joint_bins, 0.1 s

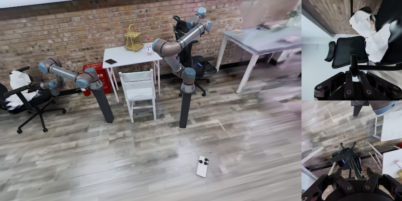R joints 44 -127 110 -95 -70 -41, 377 -601 1092, 50 -1 -87, 0 100 -1, 88. L joints 173 -20 89 -248 -68 -89, -137 1352 711, -27 96 -1, 0 -1 -100, 18. Camera -1279 -377 1671, 72 15 -68, 14 -99 -7

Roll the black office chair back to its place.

128 128 128 128 128 128 255 127 130 123 132 130 128 1
